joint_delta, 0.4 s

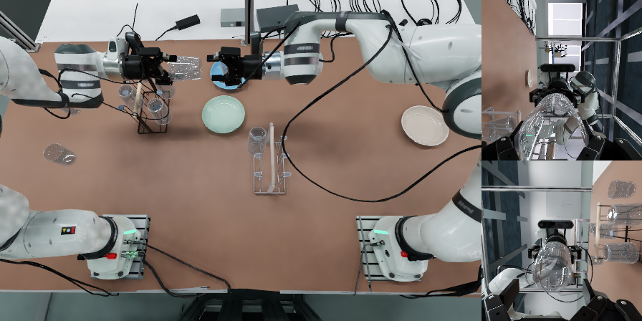R joints 11 40 40 -92 102 138 -51, 509 145 342, 0 100 -1, 0 -1 -100, 88. L joints 5 14 -5 -125 -87 90 48, 513 241 344, -3 -100 -1, 1 -1 100, 79. Camera -10 29 936, 32 2 -95, 0 -100 -2

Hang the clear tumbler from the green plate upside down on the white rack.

R501503501502513501492501 L508499492492490500506460
